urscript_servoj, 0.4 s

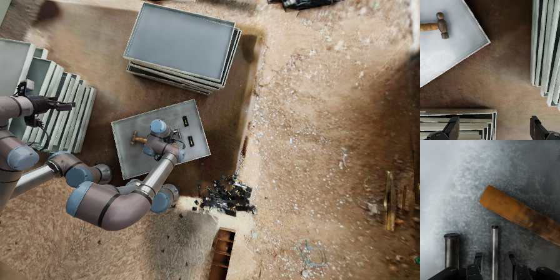R joints 85 -86 136 -140 -90 -36, 393 -139 22, 1 0 -100, -54 84 0, 35. L joints 71 -125 112 -102 -82 -15, 376 295 410, 45 -1 -89, 2 100 0, 88. Camera 283 -453 1211, 13 4 -99, 28 -96 0
servoj([1.4847, -1.4935, 2.3737, -2.4465, -1.5705, -0.6370]) # right
rq_move(154) # right
servoj([1.2422, -2.1872, 1.9489, -1.7738, -1.4308, -0.2612]) # left
rq_move(0) # left

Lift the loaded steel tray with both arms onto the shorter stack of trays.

servoj([1.4543, -1.6141, 2.2978, -2.2411, -1.5712, -0.6673]) # right
rq_move(120) # right
